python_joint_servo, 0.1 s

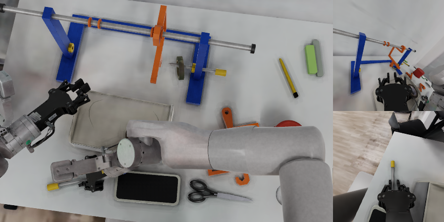R joints 74 -5 -115 -82 60 22 17, 214 236 15, -22 60 -77, 93 36 1, 22. L joints -15 91 62 -113 -99 -25 -22, 406 247 163, 77 -61 -18, -47 -74 48, 18. Camera 129 14 1100, 25 3 -97, 13 -99 0
right.servo_j([1.287, -0.089, -2.005, -1.425, 1.040, 0.390, 0.294])
right.gripper.move(0.022)
left.servo_j([-0.253, 1.590, 1.074, -1.978, -1.722, -0.442, -0.380])
left.gripper.move(0.018)

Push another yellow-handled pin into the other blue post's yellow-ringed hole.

right.servo_j([1.251, -0.079, -1.976, -1.416, 1.012, 0.409, 0.310])
right.gripper.move(0.000)
left.gripper.move(0.017)
